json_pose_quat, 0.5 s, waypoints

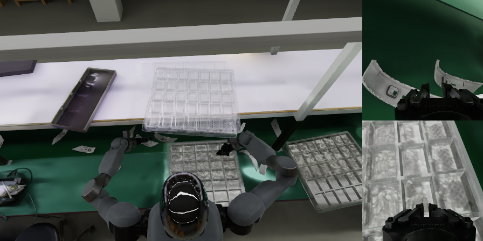R 507 -272 23, 8 53 -84, 99 -15 0, 10. L 661 212 49, 50 -57 -65, -22 -81 55, 24. Camera -137 3 1429, 56 -2 -83, -6 -100 -2
{"right": {"position": [0.507, -0.272, 0.023], "rotation": [0.182, -0.728, -0.626, -0.212], "gripper": 0.010}, "left": {"position": [0.661, 0.212, 0.049], "rotation": [0.309, 0.907, -0.023, 0.284], "gripper": 0.024}}

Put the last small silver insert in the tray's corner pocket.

{"right": {"position": [0.507, -0.266, 0.059], "rotation": [0.181, -0.732, -0.622, -0.212], "gripper": 0.000}}
